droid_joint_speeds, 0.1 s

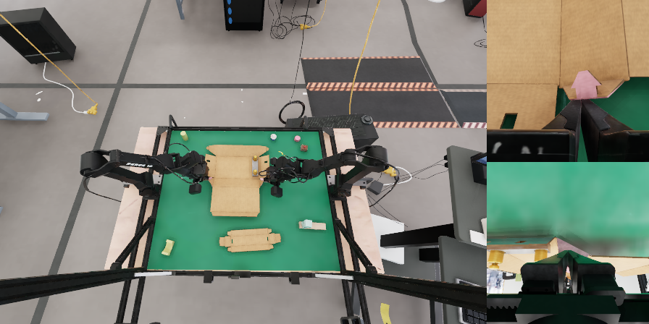R joints -10 89 30 13 -7 -6, 47 -102 40, 1 71 -71, -100 3 1, 0. L joints 18 72 26 -10 10 15, 54 182 41, -1 -58 -82, -100 2 0, 0. Camera -302 -5 1027, 41 1 -91, 1 -100 -1

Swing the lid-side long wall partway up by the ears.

[0.03, -0.05, 0.02, -0.02, 0.04, 0.04, 1.00, 0.00, 0.00, 0.00, 0.00, 0.00, 0.00, 1.00]
